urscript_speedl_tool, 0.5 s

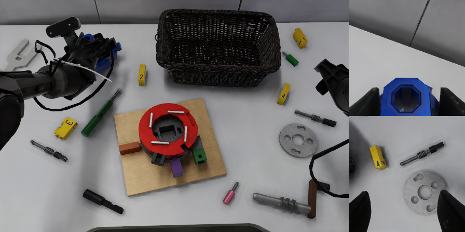R 302 503 328, 16 86 49, 69 26 -68, 57. L -202 628 568, -6 49 87, 94 -27 22, 48. Camera 698, 1 87 50, 100 -1 0

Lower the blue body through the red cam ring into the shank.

speedl(in_tool([0.001, 0.001, 0.001, 0.00, 0.00, 0.00]), a=5) # right
rq_move(109) # right
speedl(in_tool([0.000, 0.000, 0.003, 0.00, 0.00, 0.00]), a=5) # left
rq_move(130) # left
